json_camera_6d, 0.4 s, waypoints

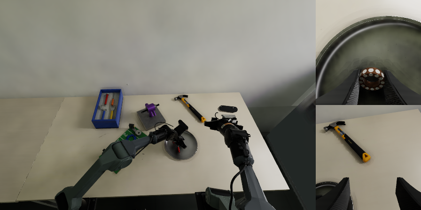R 298 77 755, 12 -16 98, 99 12 -10, 56. L 137 209 963, 42 32 85, 59 61 -53, 28. Camera 895, 0 -64 -77
{"right": {"position": [0.298, 0.077, 0.755], "rotation": [0.105, -0.979, -0.174, 0.987, 0.124, -0.101], "gripper": 0.056}, "left": {"position": [0.137, 0.209, 0.963], "rotation": [0.691, -0.720, -0.066, 0.589, 0.613, -0.526], "gripper": 0.028}}

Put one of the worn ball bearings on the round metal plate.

{"right": {"position": [0.298, 0.077, 0.755], "rotation": [0.108, -0.978, -0.179, 0.987, 0.127, -0.098], "gripper": 0.056}, "left": {"position": [0.138, 0.207, 0.962], "rotation": [0.692, -0.718, -0.071, 0.587, 0.618, -0.523], "gripper": 0.042}}
